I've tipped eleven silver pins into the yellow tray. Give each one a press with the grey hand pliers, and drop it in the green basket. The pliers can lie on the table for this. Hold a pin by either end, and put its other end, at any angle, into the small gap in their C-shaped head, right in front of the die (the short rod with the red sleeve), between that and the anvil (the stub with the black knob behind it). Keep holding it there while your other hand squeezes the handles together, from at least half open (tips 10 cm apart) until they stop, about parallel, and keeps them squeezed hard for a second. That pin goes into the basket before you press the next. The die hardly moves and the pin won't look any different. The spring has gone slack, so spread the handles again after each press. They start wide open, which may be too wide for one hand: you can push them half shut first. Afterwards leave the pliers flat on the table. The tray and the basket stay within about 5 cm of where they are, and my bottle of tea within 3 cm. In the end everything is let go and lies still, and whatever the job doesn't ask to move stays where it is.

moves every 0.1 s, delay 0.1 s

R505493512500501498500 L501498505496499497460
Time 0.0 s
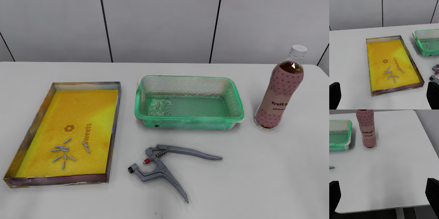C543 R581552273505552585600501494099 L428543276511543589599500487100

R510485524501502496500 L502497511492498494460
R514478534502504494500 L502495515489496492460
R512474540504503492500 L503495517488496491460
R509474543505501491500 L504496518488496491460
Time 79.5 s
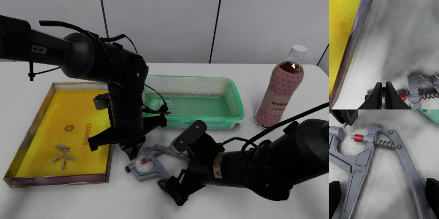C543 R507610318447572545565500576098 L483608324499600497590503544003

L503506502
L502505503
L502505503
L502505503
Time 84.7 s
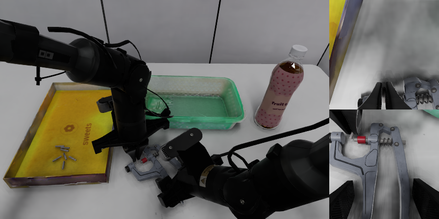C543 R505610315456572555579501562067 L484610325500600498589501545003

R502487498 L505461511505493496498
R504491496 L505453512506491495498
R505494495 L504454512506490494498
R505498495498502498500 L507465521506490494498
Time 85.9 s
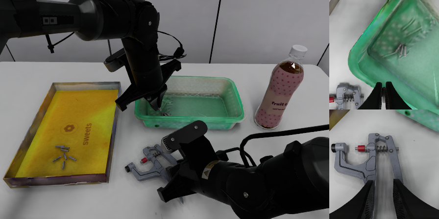C543 R506604314460571558583501556009 L497590350515597520573476564003

R504505497 L508511531504491495498
R504505496499502498500 L510514535505490495498
R504506496499503498500 L508523531504492496498
R505506496499504499500 L505531526503495497498
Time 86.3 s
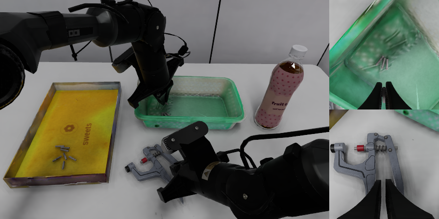C543 R506604313461571559584500555004 L501596359517596524565471570003

R504506497499503499500 L502526518502497498498
R504513497 L499514511502498499514
R504519496 L498502507502499499509
R504522496 L496484505502499499505
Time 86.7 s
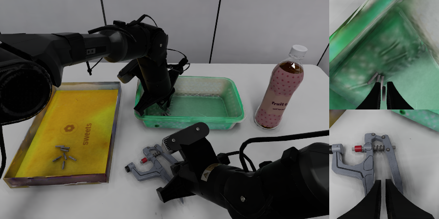C543 R507605314463570560585501552004 L501604362517595525563470571012

R503522496 L494473503
R502516496 L484463499500495500500
R502511496 L476458494498491500500
R503507496 L479468494497492500500
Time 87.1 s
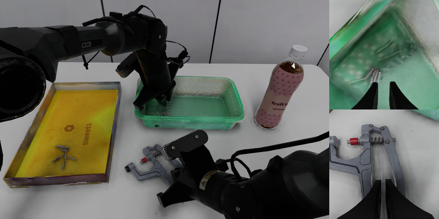C543 R507609314463571560585501552004 L500595361517595526561469573012

R505506497499497498500 L470483490496491501500
R508506498499494498500 L462494485495490502500
R508506499499493498500 L464497485495491502500
R510505501499493498500 L463496487496490501500
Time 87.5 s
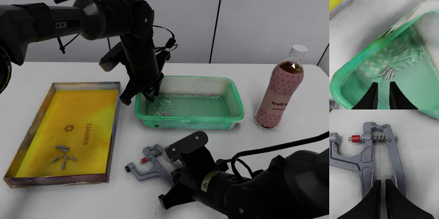C543 R507610313460571558583500556004 L490592356512597521554476581012

R510504501499493499500 L462494487497489500500
R509503501499494499500 L466494489498490500500
R510504501498493499524 L465494488498490500500
R510504502498493499525 L463495487497489500500
